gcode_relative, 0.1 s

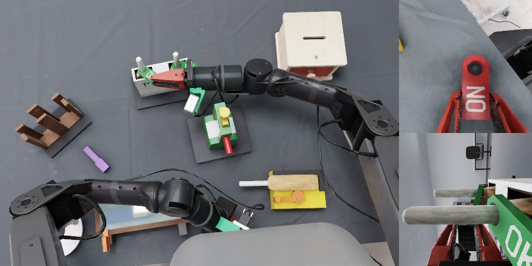R 517 123 164, 7 100 1, -2 1 -100, 23. L 157 -12 39, -37 -51 -77, -82 58 0, 24. Camera 211 64 921, 22 -3 -98, -12 -99 0

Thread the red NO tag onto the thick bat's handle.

T2 G91 G1 X0.5 Y1.6 Z1.3 A-0.4 B1.1 C0.3 S0.0
